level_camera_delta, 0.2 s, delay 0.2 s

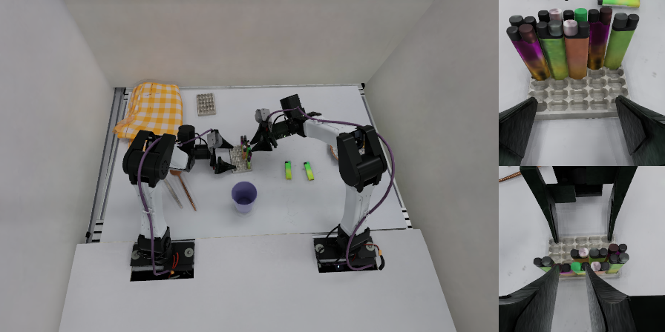R 26 812 514, -93 33 -15, -14 6 99, 28. L -55 890 513, 98 17 14, 14 0 -99, 90. Camera 917, 1 88 47, 100 -2 0

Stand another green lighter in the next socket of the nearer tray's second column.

R536464502485516484509 L499509498497498503499
